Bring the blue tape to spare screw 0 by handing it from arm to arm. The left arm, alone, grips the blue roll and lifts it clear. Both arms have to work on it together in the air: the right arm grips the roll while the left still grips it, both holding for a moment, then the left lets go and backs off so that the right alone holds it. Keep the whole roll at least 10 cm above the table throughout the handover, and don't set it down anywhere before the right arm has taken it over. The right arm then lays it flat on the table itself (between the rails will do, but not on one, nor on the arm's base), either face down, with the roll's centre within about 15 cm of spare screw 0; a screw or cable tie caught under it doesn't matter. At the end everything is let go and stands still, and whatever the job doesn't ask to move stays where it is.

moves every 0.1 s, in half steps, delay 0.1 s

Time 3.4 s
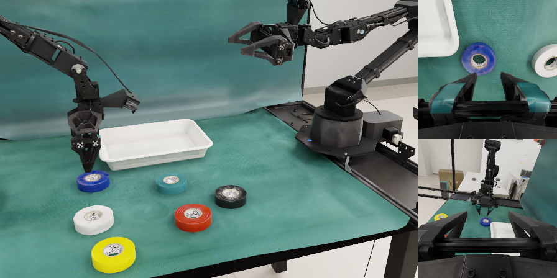C523 R511543480405500470470487595069 L431604456497600498530499405045

L504492502
L504492499
L503492500
L504494499
L503494500
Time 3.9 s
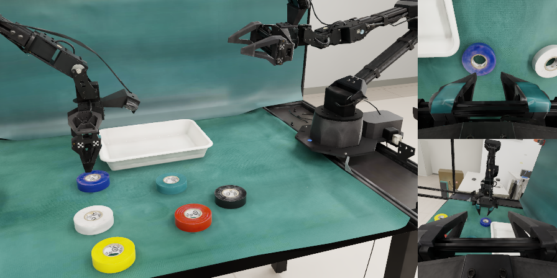C523 R511543480405500470470487595069 L431604456498600499530499405045

L503494500
hold
hold
hold
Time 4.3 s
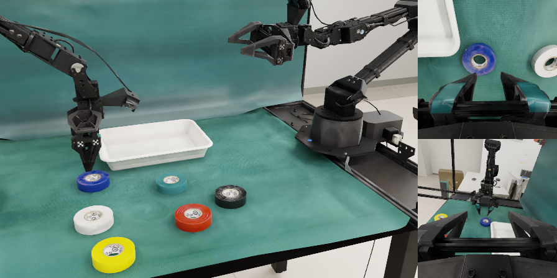C523 R511543480405500470470487595069 L431603456498600499530499405045

hold
L506514497499502499500
L509530497
L510542496500504500500
L506550495
L499548493
